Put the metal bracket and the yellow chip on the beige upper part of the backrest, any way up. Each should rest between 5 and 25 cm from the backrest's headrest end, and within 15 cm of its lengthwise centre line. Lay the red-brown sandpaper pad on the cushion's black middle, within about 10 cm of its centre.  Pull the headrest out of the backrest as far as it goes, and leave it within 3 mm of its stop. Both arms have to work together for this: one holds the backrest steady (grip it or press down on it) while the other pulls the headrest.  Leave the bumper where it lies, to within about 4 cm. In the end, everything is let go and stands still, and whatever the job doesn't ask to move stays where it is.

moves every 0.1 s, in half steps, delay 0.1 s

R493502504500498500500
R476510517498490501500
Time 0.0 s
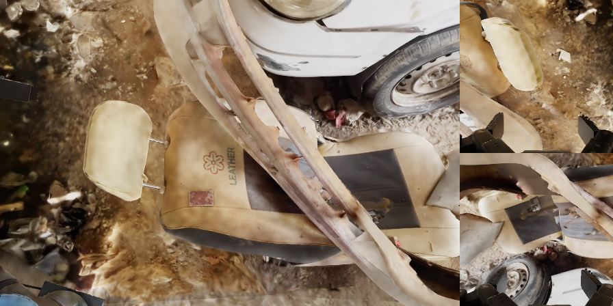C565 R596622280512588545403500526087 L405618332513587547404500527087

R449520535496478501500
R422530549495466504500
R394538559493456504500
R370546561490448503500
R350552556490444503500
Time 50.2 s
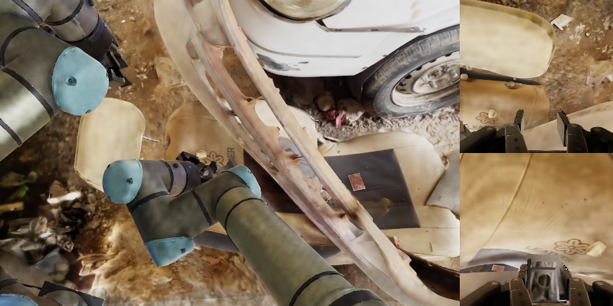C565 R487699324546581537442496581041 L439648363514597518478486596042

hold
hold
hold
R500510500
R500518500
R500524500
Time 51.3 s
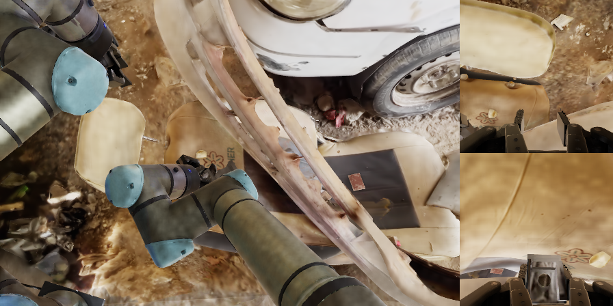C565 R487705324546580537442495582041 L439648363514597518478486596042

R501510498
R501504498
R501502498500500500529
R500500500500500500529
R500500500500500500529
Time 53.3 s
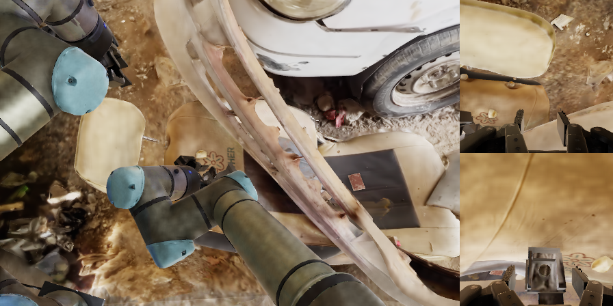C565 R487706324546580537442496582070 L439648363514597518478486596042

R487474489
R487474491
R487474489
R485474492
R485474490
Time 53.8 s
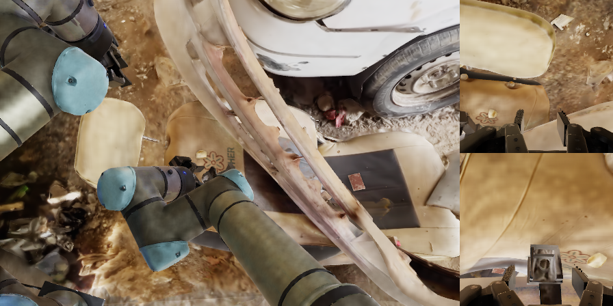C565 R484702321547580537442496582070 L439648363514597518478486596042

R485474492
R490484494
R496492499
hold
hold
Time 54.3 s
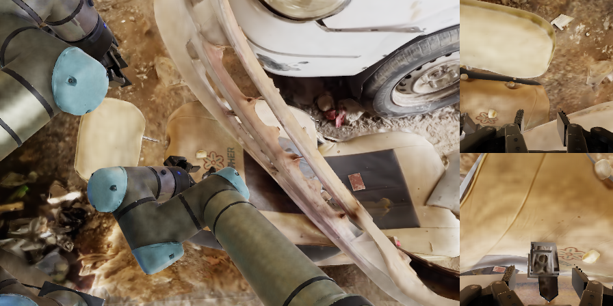C565 R482698320546580537442496582070 L439648363514597518478486596042

R494484493
R483448476
R470400452
R466364431
R473354418
R482370420
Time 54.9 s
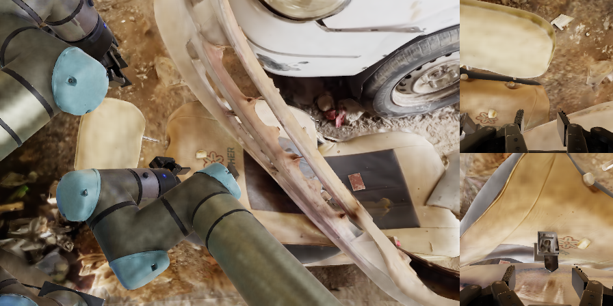C565 R477680311547580537442496582070 L439648363514597518478486596042

R492412442
R497460474
R500490494
hold
hold
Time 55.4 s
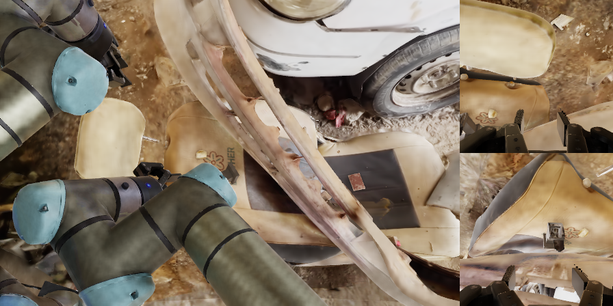C565 R476665301546580537442495582070 L439648363514597518478486596042

hold
hold
hold
hold
hold
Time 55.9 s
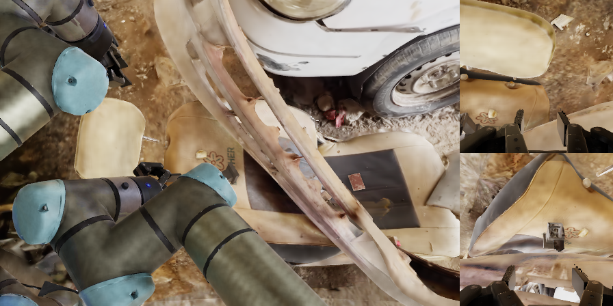C565 R476665301546580537442495582070 L439648363514597518478486596042

hold
hold
hold
hold
hold
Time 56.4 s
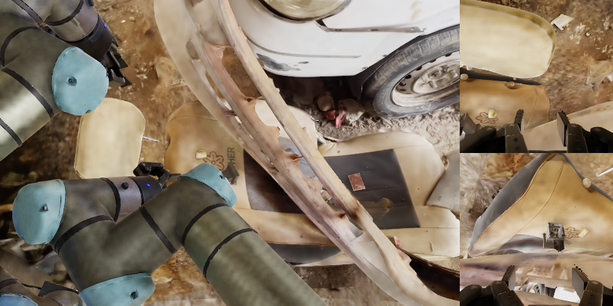C565 R476665301546580537442495582070 L439648363514597518478486596042

done
